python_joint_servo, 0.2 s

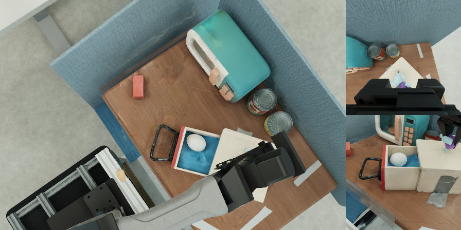R joints -12 92 70 -38 -2 -4, 357 -75 135, 50 -7 -86, -14 -99 1, 19. Camera 208 28 1029, 8 12 -99, 82 -57 0
arm.servo_j([-0.212, 1.605, 1.229, -0.663, -0.032, -0.068])
arm.gripper.move(0.019)

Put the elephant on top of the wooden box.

arm.servo_j([-0.214, 1.627, 1.212, -0.623, -0.044, -0.075])
arm.gripper.move(0.058)
